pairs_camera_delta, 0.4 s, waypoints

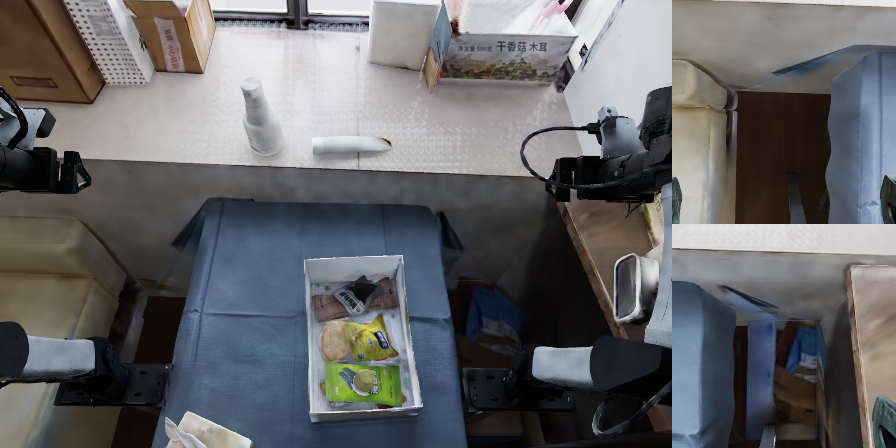R 413 -65 689, -1 3 100, 100 2 1, 98. L -477 -75 690, -3 8 100, 100 0 3, 98. Camera 739, 2 -53 -85

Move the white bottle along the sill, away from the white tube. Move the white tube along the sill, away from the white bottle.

R: position x=-28 y=-12 z=+18 rotation rx=+1.9 ry=-3.6 rz=-4.8 | L: position x=+20 y=-10 z=+7 rotation rx=+2.2 ry=+1.6 rz=+1.0
